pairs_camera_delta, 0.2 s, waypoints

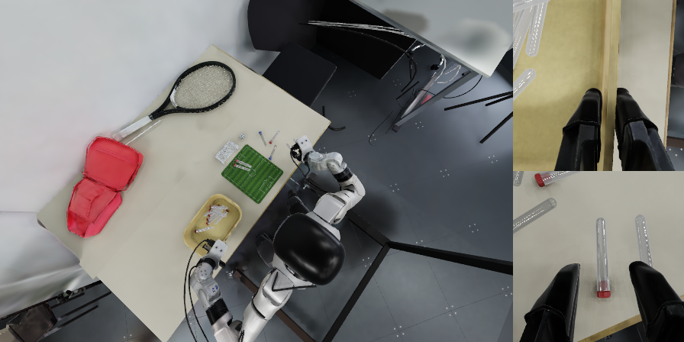R 181 -93 878, -34 -36 87, 86 -50 13, 38. L -141 299 781, 24 -29 93, 83 55 -4, 5. Camera 880, 0 -24 -97

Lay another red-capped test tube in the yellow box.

R: position x=+0 y=+0 z=+2 rotation rx=-0.4 ry=+0.3 rz=-0.2 grip=-1 | L: position x=+0 y=+0 z=+0 rotation rx=+0.1 ry=+0.0 rz=+0.0 grip=-5
